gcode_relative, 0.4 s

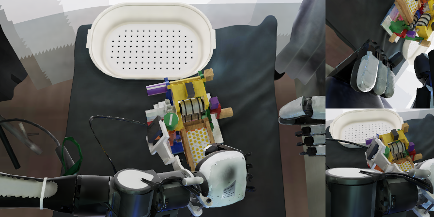R 406 -179 188, 33 93 -18, -2 19 98, 20, tips 15 98 80, 17 51 84, 20 76 14, 36 76 4, 53 77 -6. L 310 -43 102, -12 -6 -99, 28 -96 3, 58, tips 42 -112 63, 39 -29 68, 22 -65 6, 36 -66 -10, 51 -64 -22. Camera 148 15 843, 36 5 -93, 8 -100 -2

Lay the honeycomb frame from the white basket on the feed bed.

T1 G91 G1 X0.0 Y0.0 Z0.0 A0.0 B0.0 C0.0 S25.8
T2 G91 G1 X0.0 Y0.0 Z0.0 A0.0 B0.0 C0.0 S78.8
T2 M100 (thumb) -0.8 -5.5 0.3
T2 M100 (index) -0.3 4.6 0.7
